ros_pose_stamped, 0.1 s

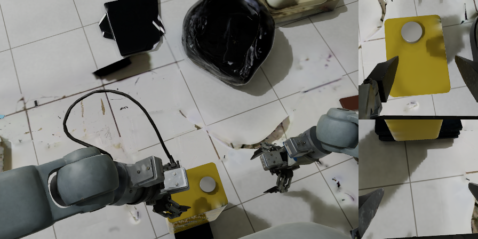R 285 -275 194, 2 48 -88, 100 -2 1, 101. L 263 -42 398, -5 -54 -84, -99 10 0, 68. Camera 102 23 1195, 39 -12 -91, -31 -95 0
right_pose: {position: {x: 0.2851, y: -0.2746, z: 0.1937}, orientation: {x: -0.692, y: -0.679, z: -0.180, w: 0.167}}
right_gripper: {position: 0.1011}
left_pose: {position: {x: 0.2628, y: -0.0419, z: 0.3975}, orientation: {x: 0.642, y: -0.713, z: 0.191, w: 0.210}}
left_gripper: {position: 0.0680}

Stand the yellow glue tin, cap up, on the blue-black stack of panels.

right_pose: {position: {x: 0.2849, y: -0.2747, z: 0.1936}, orientation: {x: -0.692, y: -0.679, z: -0.180, w: 0.167}}
right_gripper: {position: 0.1013}
left_pose: {position: {x: 0.2445, y: -0.0133, z: 0.4161}, orientation: {x: 0.640, y: -0.714, z: 0.191, w: 0.209}}
left_gripper: {position: 0.0682}
